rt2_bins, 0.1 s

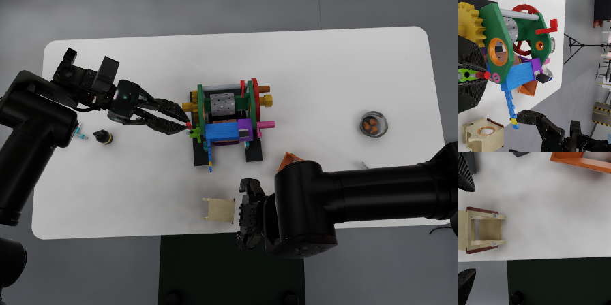R 265 -21 84, 3 26 -97, -100 10 0, 95. L 472 99 177, -25 -86 -45, -97 21 13, 10. Camera 284 -8 867, 17 1 -99, -3 -100 -1

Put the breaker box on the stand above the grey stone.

0 128 130 122 128 128 128 0 128 128 127 128 128 128 255
